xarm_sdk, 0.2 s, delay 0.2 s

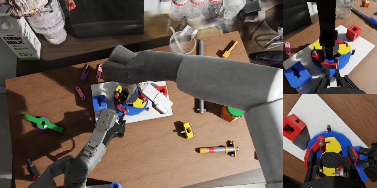R 476 -16 118, 1 1 -100, -69 73 0, 46. L 422 30 106, 65 -57 -50, -66 -75 0, 12. Camera 169 19 1042, 31 -7 -95, -23 -97 0
right.set_servo_cartesian([475.6, -16.5, 118.4, -180.0, 0.5, -136.5])
right.set_gripper_position(536)
left.set_servo_cartesian([421.6, 29.6, 106.4, -179.6, -60.1, -41.6])
left.set_gripper_position(140)

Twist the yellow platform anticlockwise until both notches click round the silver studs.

right.set_servo_cartesian([477.5, -16.7, 111.5, -179.7, 0.4, -136.6])
right.set_gripper_position(393)
left.set_gripper_position(0)
